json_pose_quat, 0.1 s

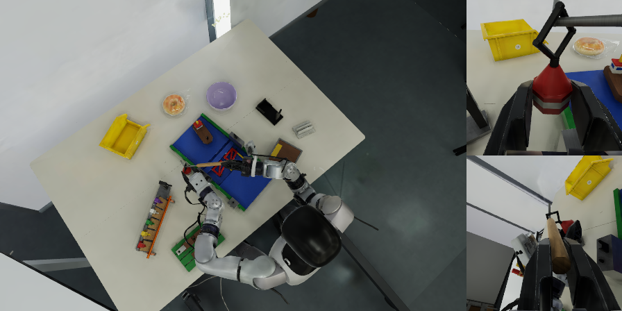R 362 25 204, 73 68 -9, 29 -43 -86, 12. L 446 140 122, 99 4 -15, 4 -100 -1, 30. Camera 117 177 1215, 24 -18 -95, -61 -79 0
{"right": {"position": [0.362, 0.025, 0.204], "rotation": [0.525, -0.731, 0.106, -0.424], "gripper": 0.012}, "left": {"position": [0.446, 0.140, 0.122], "rotation": [0.017, -0.760, -0.009, -0.650], "gripper": 0.030}}

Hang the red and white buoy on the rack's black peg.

{"right": {"gripper": 0.000}, "left": {"rotation": [0.019, -0.760, -0.011, -0.650], "gripper": 0.021}}
